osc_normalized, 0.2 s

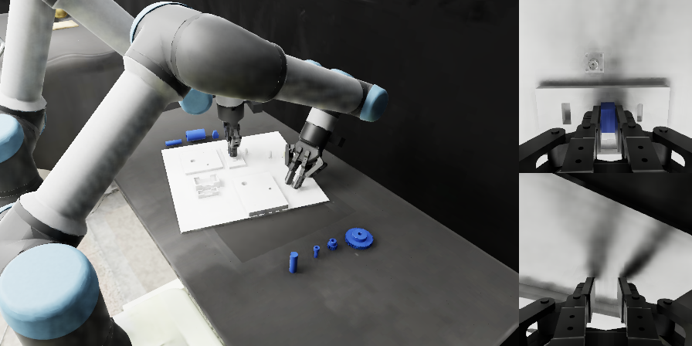R 607 -59 29, -57 -7 -82, 13 -99 0, 20. L 553 157 38, 1 0 -100, -31 -95 0, 11. Camera 19 -702 660, 49 66 -57, 81 -59 0

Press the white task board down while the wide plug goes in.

[0.000, 0.000, 0.000, 0.000, 0.000, 0.000, 0.52, 0.000, 0.000, 0.000, 0.000, 0.000, 0.000, 0.94]
